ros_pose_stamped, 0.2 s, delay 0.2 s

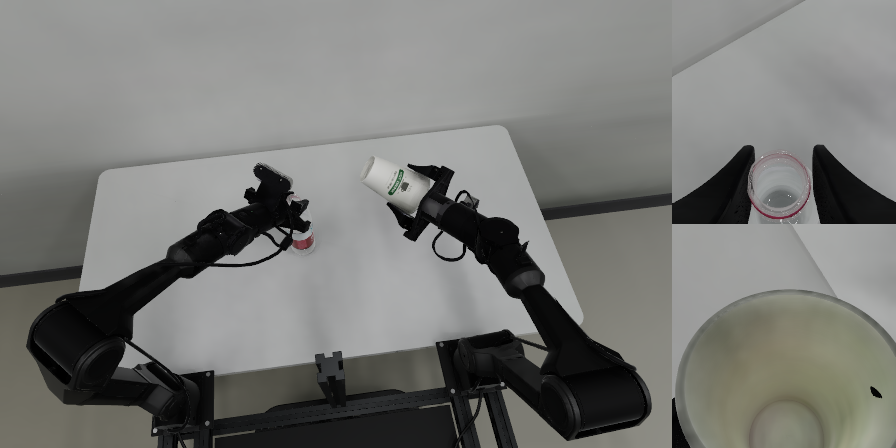R 304 -189 264, 78 50 -37, -62 55 -56, 77. L 333 26 215, 60 -50 -63, -64 -77 0, 28. Camera -108 -25 940, 46 -3 -89, -11 -99 -2
right_pose: {position: {x: 0.3043, y: -0.1891, z: 0.2639}, orientation: {x: -0.475, y: 0.679, z: -0.023, w: 0.560}}
right_gripper: {position: 0.0768}
left_pose: {position: {x: 0.3333, y: 0.0263, z: 0.2154}, orientation: {x: 0.848, y: -0.309, z: 0.404, w: 0.146}}
left_gripper: {position: 0.0285}

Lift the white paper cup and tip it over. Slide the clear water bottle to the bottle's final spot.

right_pose: {position: {x: 0.3019, y: -0.1855, z: 0.2614}, orientation: {x: -0.477, y: 0.677, z: -0.011, w: 0.560}}
right_gripper: {position: 0.0759}
left_pose: {position: {x: 0.3343, y: 0.0252, z: 0.2175}, orientation: {x: 0.845, y: -0.309, z: 0.410, w: 0.148}}
left_gripper: {position: 0.0178}
